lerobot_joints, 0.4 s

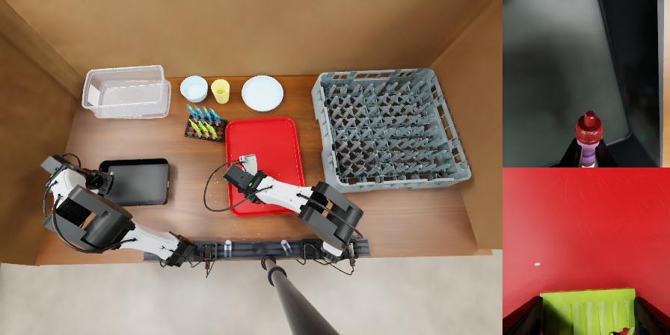R joints 54 109 60 -23 22 43, 272 28 20, 46 2 -89, 12 -99 4, 54. L joints 56 111 75 -40 8 -108, 258 568 55, 26 12 -96, 28 94 19, 10. Camera 29 30 895, 31 -1 -95, -2 -100 0
{"right_j1.pos": 54.0, "right_j2.pos": 109.0, "right_j3.pos": 60.1, "right_j4.pos": -22.8, "right_j5.pos": 21.9, "right_j6.pos": 43.2, "right_grip.pos": 59, "left_j1.pos": 55.5, "left_j2.pos": 110.7, "left_j3.pos": 74.7, "left_j4.pos": -39.5, "left_j5.pos": 8.2, "left_j6.pos": -108.1, "left_grip.pos": 10}

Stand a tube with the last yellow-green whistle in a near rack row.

{"right_j1.pos": 51.1, "right_j2.pos": 106.4, "right_j3.pos": 68.1, "right_j4.pos": -32.6, "right_j5.pos": 15.2, "right_j6.pos": 52.2, "right_grip.pos": 43, "left_j1.pos": 55.5, "left_j2.pos": 103.6, "left_j3.pos": 67.4, "left_j4.pos": -35.1, "left_j5.pos": 12.3, "left_j6.pos": -90.3, "left_grip.pos": 5}
